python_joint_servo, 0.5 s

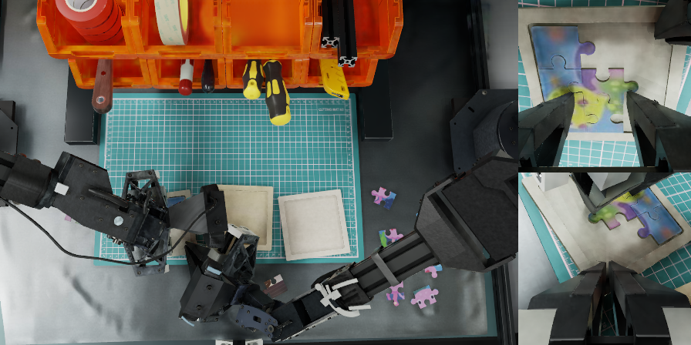R joints 34 45 -7 -73 57 101, -164 76 18, 52 67 -53, 85 -46 26, 0. L joints -22 15 24 4 54 -31, -125 136 23, 5 3 -100, -99 -11 -5, 36. Camera -186 -10 790, 19 -3 -98, -2 -100 3
right.servo_j([0.592, 0.790, -0.118, -1.275, 0.998, 1.759])
right.gripper.move(0.000)
left.servo_j([-0.386, 0.256, 0.425, 0.061, 0.937, -0.535])
left.gripper.move(0.036)

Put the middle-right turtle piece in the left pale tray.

right.servo_j([0.597, 0.790, -0.112, -1.264, 0.989, 1.755])
left.servo_j([-0.392, 0.246, 0.433, 0.060, 0.934, -0.527])
